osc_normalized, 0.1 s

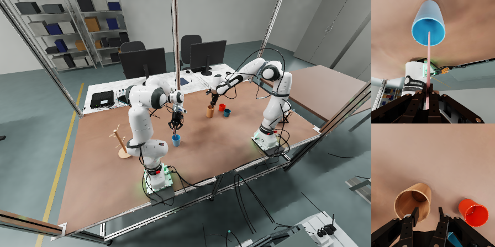R 489 -247 133, 0 -2 -100, 55 -84 1, 46. L 184 298 220, -69 37 -62, -48 -88 1, 8. Camera -558 478 1093, 66 -25 -71, -35 -94 0

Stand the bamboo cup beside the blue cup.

[-0.001, -0.001, -0.009, 0.000, 0.000, 0.000, 0.00, -0.002, -0.001, -0.060, -0.009, -0.016, 0.002, 1.00]
